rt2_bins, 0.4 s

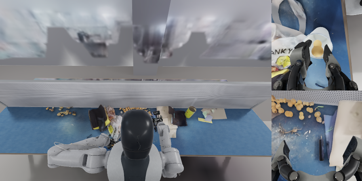R 453 -231 205, 81 14 -57, 16 -99 -2, 121. L 188 235 95, 9 -22 -97, -93 34 -17, 24. Camera -107 -5 1295, 67 0 -75, 1 -100 0

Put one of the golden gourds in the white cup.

0 128 128 128 128 128 128 0 128 127 122 128 128 128 226
